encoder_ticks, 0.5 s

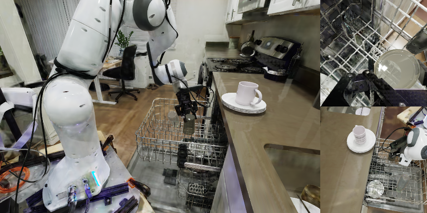R joints -5 31 19 -114 -50 117 -35, 548 8 117, -8 -58 -81, -99 12 1, 65. Camera -31 -491 580, 53 72 -45, 81 -59 0
1991,2402,2267,752,1480,3381,1645,65

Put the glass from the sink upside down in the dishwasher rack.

2012,2472,2254,810,1459,3377,1676,25
